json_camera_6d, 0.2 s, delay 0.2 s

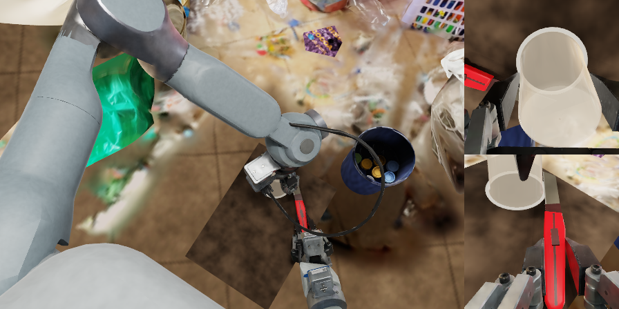R 169 151 1027, -8 -63 77, 97 -23 -9, 21. L 106 57 1029, 0 29 96, -56 -80 24, 65. Camera 1187, 0 -29 -96
{"right": {"position": [0.169, 0.151, 1.027], "rotation": [-0.230, -0.745, -0.626, 0.970, -0.226, -0.088], "gripper": 0.021}, "left": {"position": [0.106, 0.057, 1.029], "rotation": [-0.830, 0.534, -0.160, -0.557, -0.796, 0.238], "gripper": 0.065}}

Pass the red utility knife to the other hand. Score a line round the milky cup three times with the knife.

{"right": {"position": [0.167, 0.151, 1.027], "rotation": [-0.229, -0.745, -0.627, 0.970, -0.229, -0.083], "gripper": 0.000}, "left": {"position": [0.110, 0.060, 1.026], "rotation": [-0.991, 0.132, -0.037, -0.137, -0.948, 0.287], "gripper": 0.063}}
